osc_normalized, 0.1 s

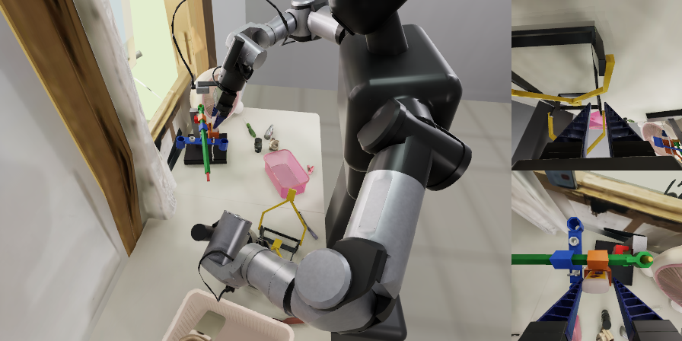R 465 -206 196, 46 15 -87, 33 -95 1, 57. L 262 190 59, -15 -48 -87, 96 -30 0, 27. Camera 215 637 828, 8 -70 -71, -99 -12 1

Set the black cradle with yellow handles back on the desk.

[0.000, 0.000, 0.000, 0.000, 0.000, 0.000, -0.13, -0.007, -0.027, -0.051, 0.000, 0.000, 0.000, 0.55]
